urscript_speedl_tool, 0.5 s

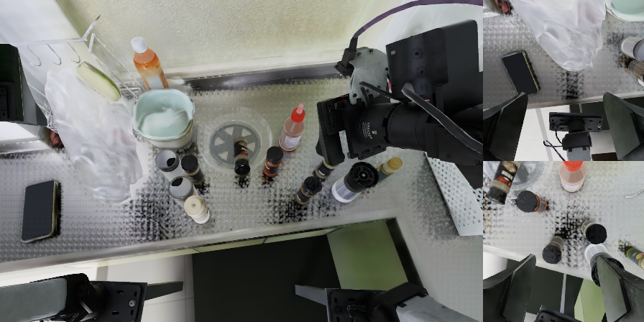R 177 391 222, -25 79 56, 93 3 37, 69. L -368 322 226, -1 89 46, 100 1 0, 87. Camera 618, 0 91 42, 100 0 0

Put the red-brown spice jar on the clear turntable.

speedl(in_tool([-0.007, -0.094, 0.106, 0.18, 0.19, -0.22]), a=5) # right
rq_move(51) # right
speedl(in_tool([0.000, 0.000, 0.000, 0.00, 0.00, 0.00]), a=5) # left
rq_move(0) # left
